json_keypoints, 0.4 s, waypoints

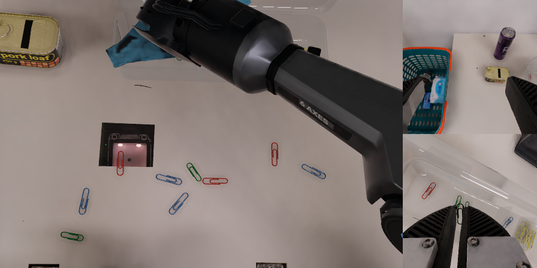R 362 -31 87, 45 -1 -89, 40 -89 21, 6. L 213 290 338, 80 0 -60, 1 -100 2, 94. Camera 7 -11 699, 34 -7 -94, -1 -100 7
{"right": {"points": [308.1, -29.0, 194.2, 356.5, -18.9, 84.1, 367.0, -42.4, 89.7]}, "left": {"points": [117.3, 290.1, 410.4, 214.0, 232.8, 339.7, 212.5, 346.6, 337.1]}}

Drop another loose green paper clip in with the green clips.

{"right": {"points": [312.2, -29.0, 165.9, 361.0, -20.1, 55.9, 370.5, -41.3, 61.0]}, "left": {"points": [117.3, 290.0, 410.5, 214.0, 232.7, 339.7, 212.6, 346.5, 337.1]}}
